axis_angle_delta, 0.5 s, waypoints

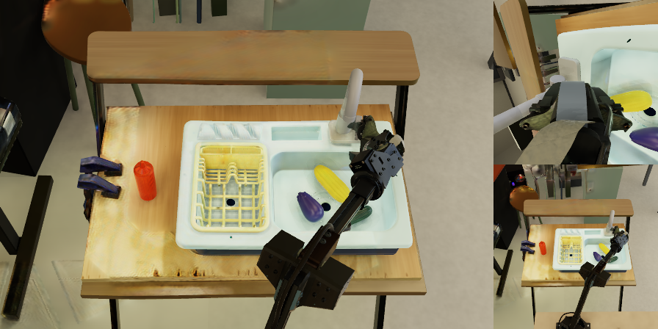R 457 -204 90, 70 6 -71, -72 4 -70, 39. Camera -174 8 939, 56 -2 -83, 1 -100 2

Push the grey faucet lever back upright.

position: -0.6 -0.3 -0.6; rotation: -0.11 -0.69 -0.71 1.1; gripper: 3.9
